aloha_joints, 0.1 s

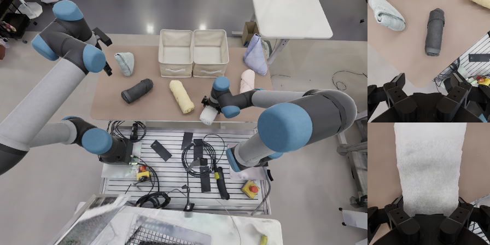R joints -160 -88 144 -146 -90 48, 269 -167 32, -1 0 -100, -47 -88 0, 85. L joints -205 -116 115 -89 -90 17, 335 399 319, -1 0 -100, -68 -74 1, 85. Camera -187 5 1000, 35 0 -94, 3 -100 1
[-3.575, -2.017, 2.007, -1.552, -1.574, 0.303, 1.00, -2.787, -1.533, 2.505, -2.540, -1.570, 0.839, 1.00]

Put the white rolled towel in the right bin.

[-3.575, -2.017, 2.007, -1.552, -1.574, 0.303, 1.00, -2.790, -1.520, 2.509, -2.557, -1.569, 0.844, 0.52]
